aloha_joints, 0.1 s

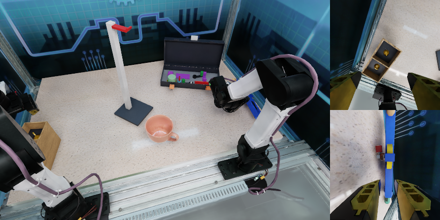R joints 3 89 31 -8 57 -13, 268 -436 62, 25 -83 -50, -9 -53 84, 31. L joints 28 83 86 -78 2 5, 260 435 228, 23 10 -97, 37 -93 0, 93. Camera -225 73 694, 64 -17 -75, -26 -96 0
[0.484, 1.454, 1.499, -1.365, 0.031, 0.088, 1.00, 0.047, 1.559, 0.539, -0.136, 1.002, -0.234, 0.33]

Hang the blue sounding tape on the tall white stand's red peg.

[0.484, 1.454, 1.499, -1.365, 0.031, 0.088, 1.00, 0.044, 1.539, 0.531, -0.122, 1.021, -0.240, 0.33]
